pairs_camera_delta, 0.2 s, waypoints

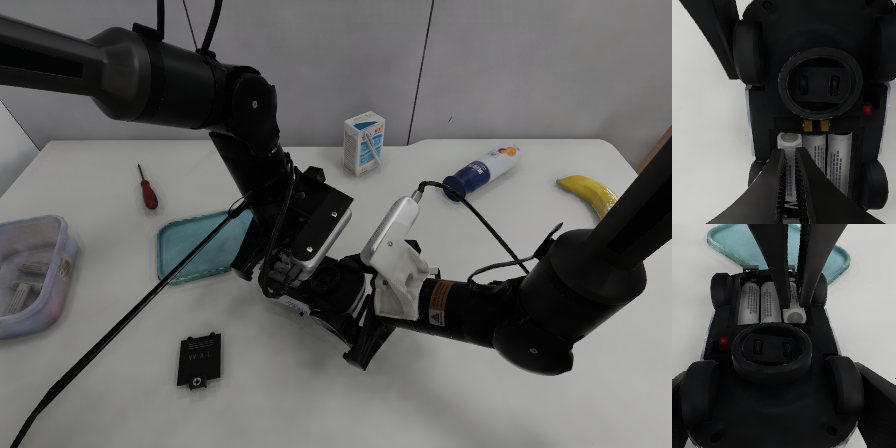R 3 82 458, -75 -1 66, 48 -70 53, 80. L -46 39 473, 20 65 73, -47 72 -51, 5. Camera 465, 1 -66 -75

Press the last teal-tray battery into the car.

R: position x=-1 y=+1 z=-2 rotation rx=+0.6 ry=-0.1 rz=-0.8 grip=-41 | L: position x=-11 y=+10 z=+12 rotation rx=-0.9 ry=-0.6 rz=+0.4 grip=-1
